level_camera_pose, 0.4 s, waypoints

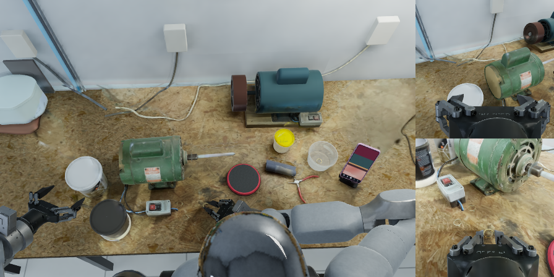R -27 1183 367, -65 63 43, 56 0 83, 21. L -420 930 332, 28 60 75, 93 1 -36, 102. Camera 1210, -2 88 48, 100 2 0
R493796342435563543556500583021 L395732333528560575593501464102

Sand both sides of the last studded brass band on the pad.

R501794352436562546558500581019
